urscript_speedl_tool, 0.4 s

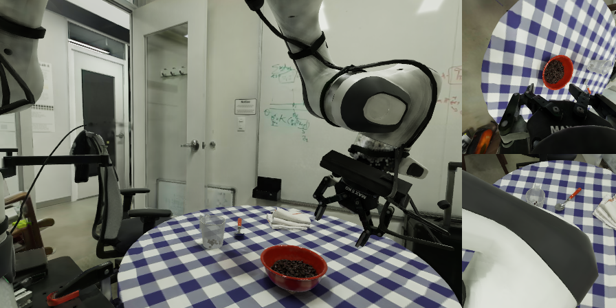R 233 211 503, -25 94 24, -68 -35 65, 88. Camera 374, 0 9 100, 100 -2 0

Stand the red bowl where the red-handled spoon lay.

speedl(in_tool([0.000, 0.000, -0.001, 0.00, 0.00, 0.00]), a=5)
rq_move(0)
